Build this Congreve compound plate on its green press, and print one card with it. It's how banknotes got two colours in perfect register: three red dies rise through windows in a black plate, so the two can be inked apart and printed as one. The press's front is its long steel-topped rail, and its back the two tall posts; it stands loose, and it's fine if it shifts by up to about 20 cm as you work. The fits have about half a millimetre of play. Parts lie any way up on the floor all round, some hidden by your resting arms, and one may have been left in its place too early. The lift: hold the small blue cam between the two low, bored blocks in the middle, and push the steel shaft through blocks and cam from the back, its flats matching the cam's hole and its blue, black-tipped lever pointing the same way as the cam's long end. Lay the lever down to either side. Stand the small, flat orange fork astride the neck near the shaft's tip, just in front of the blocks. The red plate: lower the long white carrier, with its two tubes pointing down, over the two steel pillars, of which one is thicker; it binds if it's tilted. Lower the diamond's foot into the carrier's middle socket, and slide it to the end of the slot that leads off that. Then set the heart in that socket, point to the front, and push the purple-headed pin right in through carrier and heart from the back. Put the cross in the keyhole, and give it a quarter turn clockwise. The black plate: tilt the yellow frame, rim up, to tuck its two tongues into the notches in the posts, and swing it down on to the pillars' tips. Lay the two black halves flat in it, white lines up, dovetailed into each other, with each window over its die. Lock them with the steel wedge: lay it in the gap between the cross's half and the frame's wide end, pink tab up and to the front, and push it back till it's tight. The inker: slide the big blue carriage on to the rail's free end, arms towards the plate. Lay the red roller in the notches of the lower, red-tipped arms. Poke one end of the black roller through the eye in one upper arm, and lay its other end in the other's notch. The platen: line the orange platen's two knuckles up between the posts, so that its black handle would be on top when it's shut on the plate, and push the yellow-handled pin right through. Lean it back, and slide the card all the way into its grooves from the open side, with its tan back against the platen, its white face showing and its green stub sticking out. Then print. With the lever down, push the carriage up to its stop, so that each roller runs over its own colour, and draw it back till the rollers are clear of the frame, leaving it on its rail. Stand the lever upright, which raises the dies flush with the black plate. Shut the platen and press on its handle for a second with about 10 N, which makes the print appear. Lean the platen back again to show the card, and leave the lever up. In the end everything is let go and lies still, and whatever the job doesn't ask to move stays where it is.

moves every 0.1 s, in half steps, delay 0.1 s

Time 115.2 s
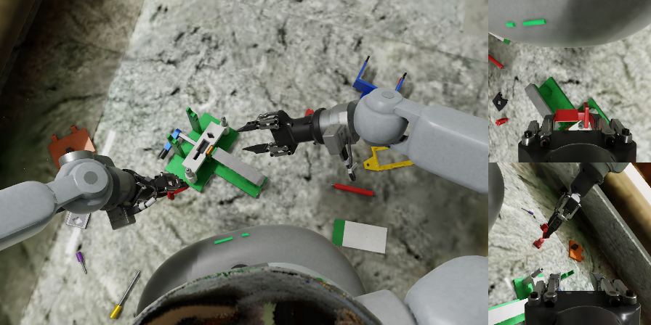C576 R496731320416554501460437567044e631657274 L462758299541590516414544472049e370640242

R481480492484490507494 L529446520511502484490
R476474498482490509500 L531432528514502482490
R476480496482488509500 L532432526514502482490
R476482498482488507500 L533430529514502482490
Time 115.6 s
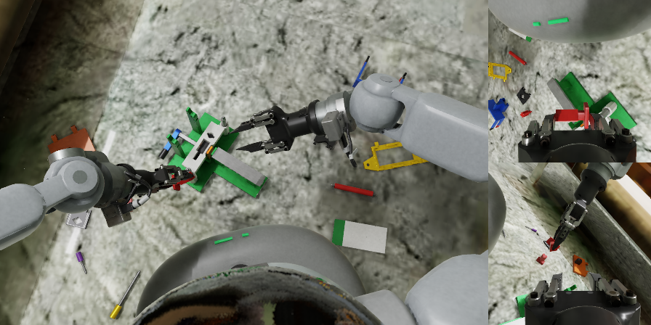C576 R493727318414549488458443571039e629660278 L468747303550584522419554477049e369639237

R476484498482488507500 L532432526514502482490
R484488499491492504500 L519458516508502487490e495504481
R486494499491494504500 L516464513508502489490e497506483
R485494495487492504500 L519462516508502489490
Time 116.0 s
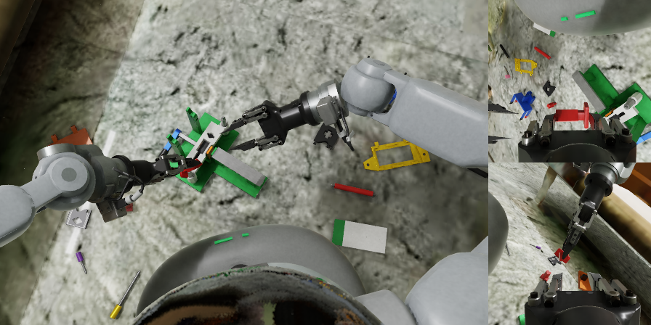C576 R489724317413544477455449574039e624663283 L472737307558576527425564482049e368638233

R484496497489492504500 L521458518508502489490
R486496497491494502500 L518464514508502491490
R491498496492494500500 L514470511507500493490
R492498499494496501500 L513476508505500493490
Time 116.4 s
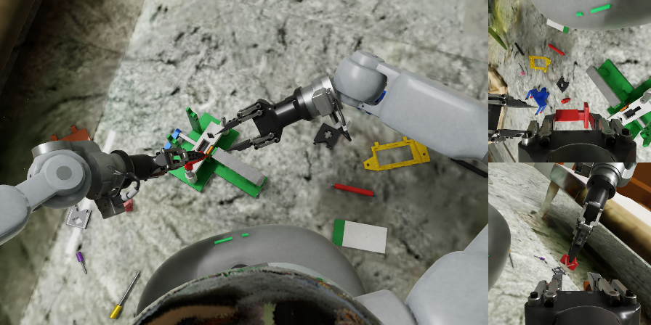C576 R486723316414540470452454575039e621665286 L475730310563571530429569486049e367638231

R494500501 L509482508503500494490
R493502497493496503500 L503492505
R489500492491492504500 L501496504
R487502493489492502500 L502496502
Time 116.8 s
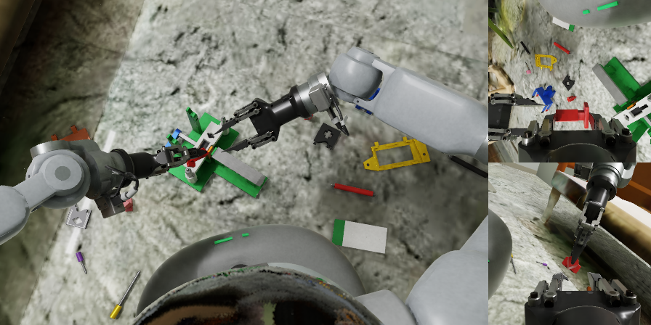C576 R485723315414537465451457576039e618666288 L476728311565569532431571488049e367638231

R487502495489492502500 L502496502
R485502495489492504500 L502496500
R490504498493494503500 L502496500
R496502499 L502496502
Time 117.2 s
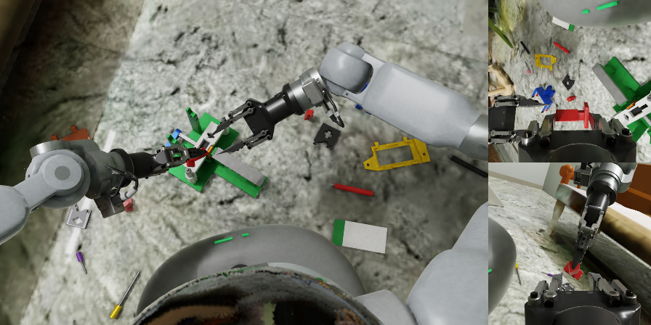C576 R482723314415533458448461576039e614669291 L476728311565569532431571488049e367638231

Re499510496 L504496501
Re499508494 L504496501
L504496503
L504496501
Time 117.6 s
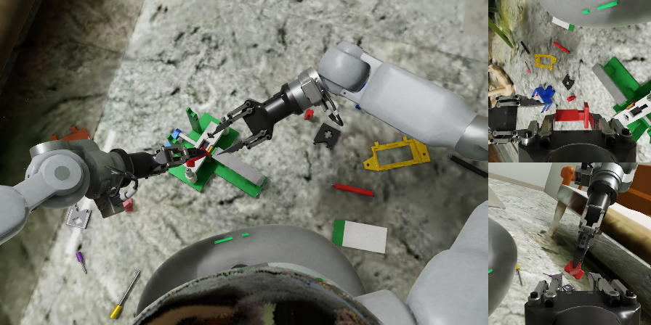C576 R482723314416532457447462576039e613671291 L476728311565569532431571488049e367638231

L504496501
L504496503
L504496503
L504496501
L504496501
L504496503
L504496503
L502496502
R485508493498502500500 L502496502
R474514489 L504496501
R471516482496500499500 L504496501
R476512485 L504496503
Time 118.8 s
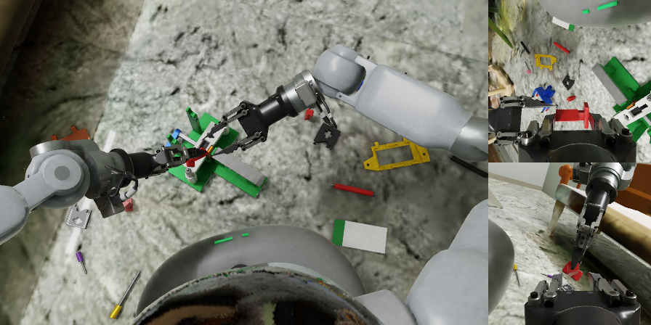C576 R479724313415532458448462576039e611672291 L476728311565569532431571488049e367638231

R482510488 L504496503
R485510491 L504496503
R488508490 L504496503
R489506492 L504496503
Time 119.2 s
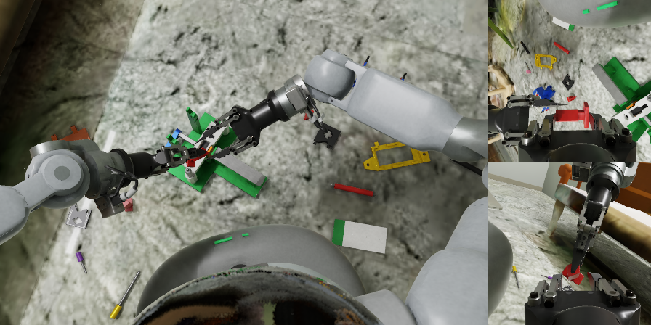C576 R475726312415532458448463577039e609674292 L476728311565569532431571488049e367638231

R493506493500500500488e493514495
R493506493500500500488e495514495
R493502495498500502491
R491500496
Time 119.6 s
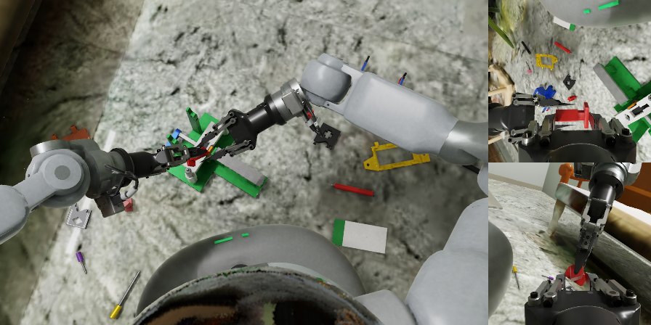C576 R474727310415532458448463577028e609675292 L477727311565569532431571488049e367638231

R496502499500500500473
R500502502500500500473
R500502502500500500482
R502502500500500500483
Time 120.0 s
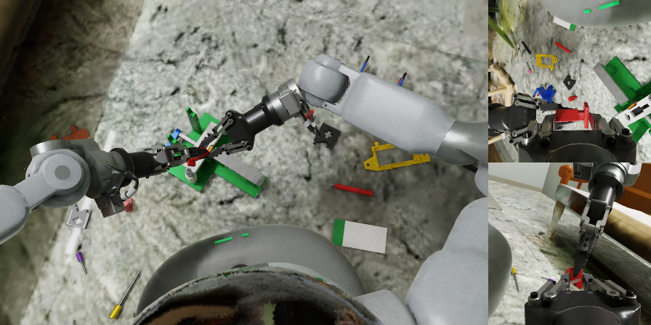C576 R473727310415532457448463577018e608676292 L477727311565569532431571488049e367638231

R502502500500500500483
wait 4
L500500500500500500514
L500500500500500500514
L498500500500500500512
hold
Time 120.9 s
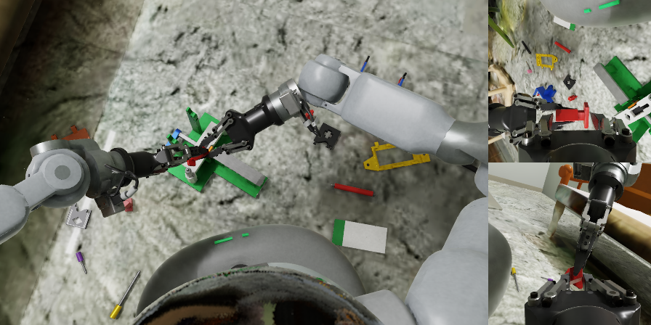C576 R473727310415532457448463577018e608676292 L477727311565569532431571488059e367638231

hold
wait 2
L491492494
L483484491
L476474487
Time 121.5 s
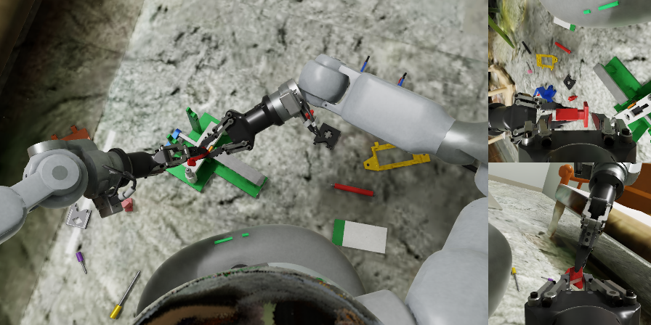C576 R473727310415532457448463577018e608676292 L476726311565569532431571488061e367637229

L470470484
L470468486
L472470487
R499496504498506489490 L459498490503492496500
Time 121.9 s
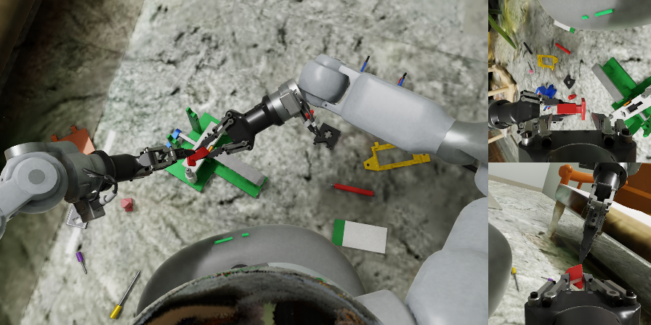C576 R473727310415532457448463577018e608675292 L470720308565569532431571488061e365635220

R499490508496510479490 L444528494506484491500
R497480507498510479490 L445544490502482490500
R496498511497510481490 L456556496501482492500
R495520515495510481490 L465564504504480491500
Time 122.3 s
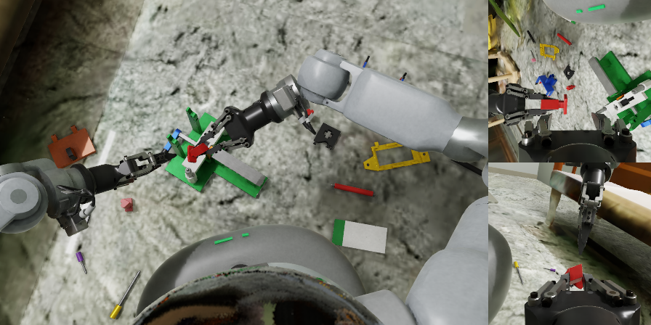C576 R473727312417542462449472581018e609673293 L461724308566563541437576484061e365635211

R495528517495510481490 L465576502502480490500
R494516511498506487490 L476552500499488494500
R493528517500508488490 L480552500501490494500
R491548525499512484490 L478560508504486491500
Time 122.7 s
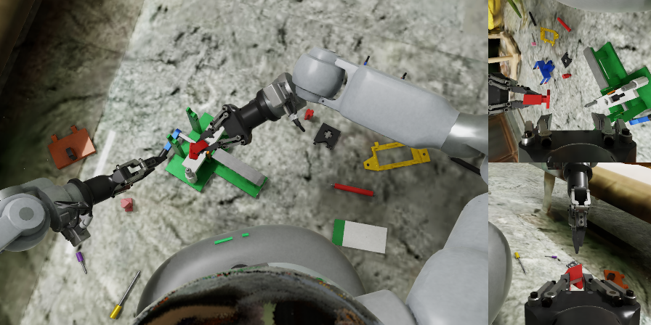C576 R473732315421551467452480585018e608672294 L455734309565558550444580480061e365637211

R491560527497514481490 L471582501502484490500
R495538517498508487490 L480556500501488494500e503528515
R495540517498508489490 L482556499500490492500e503532515
R493554525499512486490 L480558510504486489500
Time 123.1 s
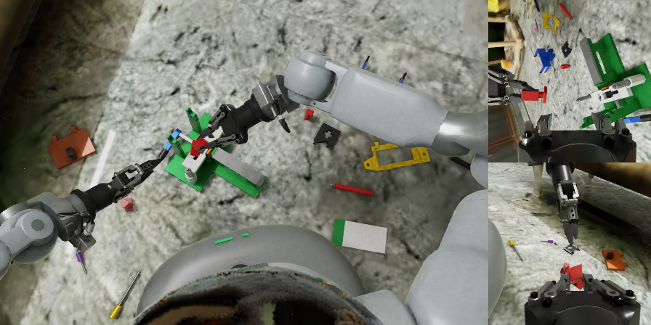C576 R472742320424559472457487589018e605673296 L451745310564552557452585477061e366642216

R493568527497512483490 L472576509504484491500
R493546515498508489490 L482558501501490494500
R493548517498508489490 L482558501501490494500
R494560521498510487490 L480562508504486489500
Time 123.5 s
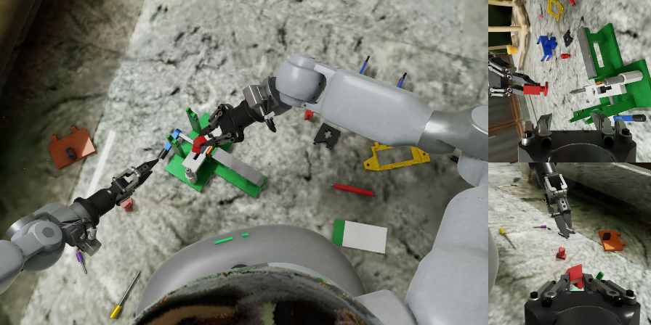C576 R471753324428565477462492592018e600676298 L448756313561545565460589476061e367649222

R491570525499512486490 L477578504502486488500
R493548515500508490490 L480558500501492494500
R493546515500510490490 L481556505503492494500
R494560519498512487490 L479562512504486489500
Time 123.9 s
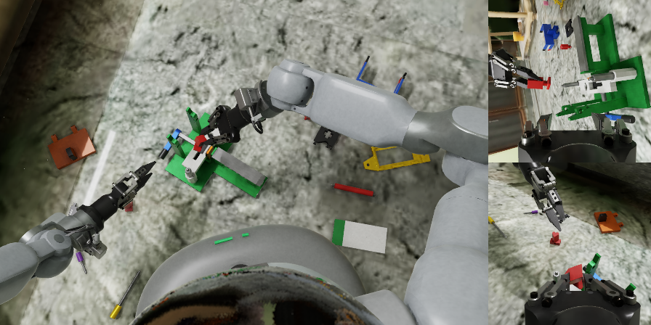C576 R471764329432571481469495595018e595679299 L444767314559538571469592476061e371659228

R492572519499514486490 L480578507504486489500e535580511
R493548513500510490490 L481556503503492494500e525556499
R494546511500510490490 L479556504501490492500
R495556517500512488490 L479558512504488489500
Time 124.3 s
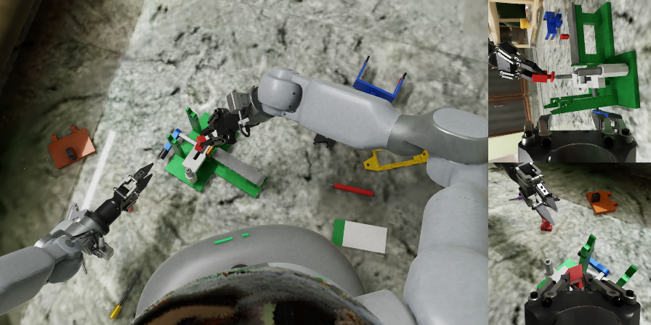C576 R470776332437577487477498597018e589683299 L441778316556531577479595477061e376672230

R493560513498512487490 L487566504504490491500
R494548511498512489490 L481556505503492494500
R495526507499506494490 L485534503
R495520503501506494490 L492514500
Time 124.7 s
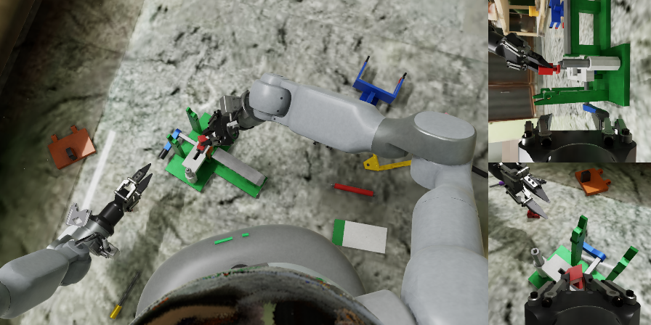C576 R470786335443582491485500599018e584686299 L438788318553526581487597478061e384683232

R495522503501508492490
R494524501499508494490
R494518501499506494490
R497516504501506494490
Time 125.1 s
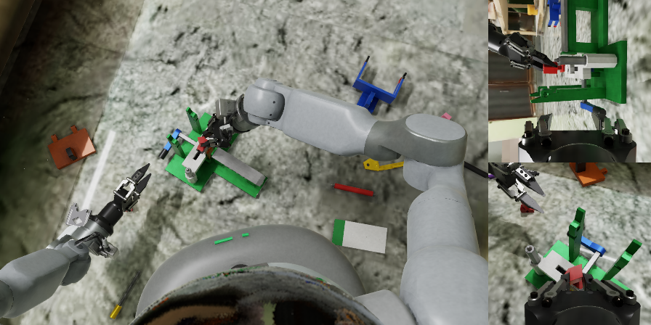C576 R470790336447584494490501599018e581688299 L438789318553526581486597478061e384684232

R496512501501506496490
R496514499501506496490
R495512503501506496490
R493508503
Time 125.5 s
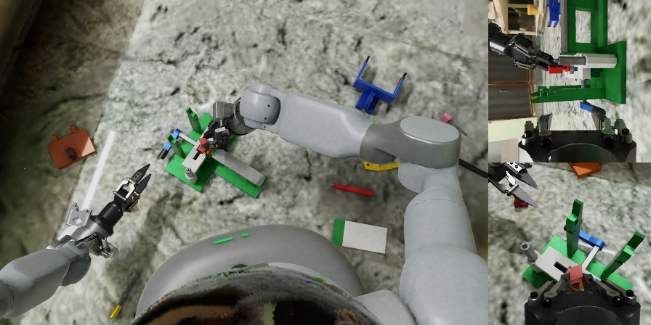C576 R470794336449586496494501600018e580689298 L438789318553526581486597478061e384684232

R495502503
R496498501
R496496501
R496496501
